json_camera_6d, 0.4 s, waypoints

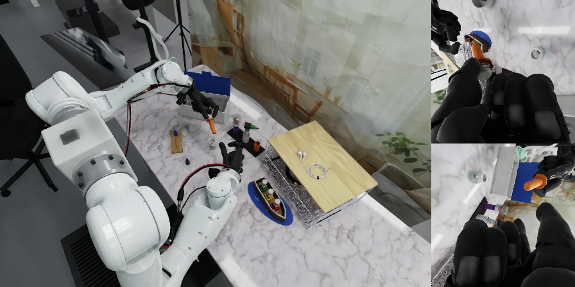R 39 8 923, -37 -85 38, -71 0 -70, 30, tips 0 -123 193, 17 -153 190, 11 -119 114, 15 -111 103, 21 -115 96. L -27 -110 995, 32 92 -21, 53 1 85, 22, tips -25 139 200, -19 160 199, -11 118 119, -7 114 105, 2 117 92. Camera 964, 0 -60 -80
{"right": {"position": [0.039, 0.008, 0.923], "rotation": [-0.598, 0.530, 0.602, -0.710, 0.000, -0.704], "gripper": 0.030, "thumb": [0.000, -0.123, 0.193], "index": [0.017, -0.153, 0.190], "middle": [0.011, -0.119, 0.114], "ring": [0.015, -0.111, 0.103], "little": [0.021, -0.115, 0.096]}, "left": {"position": [-0.027, -0.110, 0.995], "rotation": [-0.783, 0.382, 0.492, 0.535, 0.007, 0.845], "gripper": 0.022, "thumb": [-0.025, 0.139, 0.200], "index": [-0.019, 0.160, 0.199], "middle": [-0.011, 0.118, 0.119], "ring": [-0.007, 0.114, 0.105], "little": [0.002, 0.117, 0.092]}}

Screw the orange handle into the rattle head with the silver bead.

{"right": {"position": [0.039, 0.008, 0.923], "rotation": [-0.599, 0.530, 0.601, -0.709, -0.001, -0.705], "gripper": 0.032, "thumb": [0.000, -0.123, 0.193], "index": [0.017, -0.152, 0.190], "middle": [0.011, -0.119, 0.114], "ring": [0.015, -0.111, 0.103], "little": [0.021, -0.115, 0.096]}, "left": {"position": [-0.011, -0.090, 0.978], "rotation": [-0.766, 0.463, 0.446, 0.535, 0.075, 0.841], "gripper": 0.000, "thumb": [-0.025, 0.139, 0.200], "index": [-0.019, 0.160, 0.199], "middle": [-0.011, 0.118, 0.119], "ring": [-0.007, 0.114, 0.105], "little": [0.002, 0.117, 0.092]}}
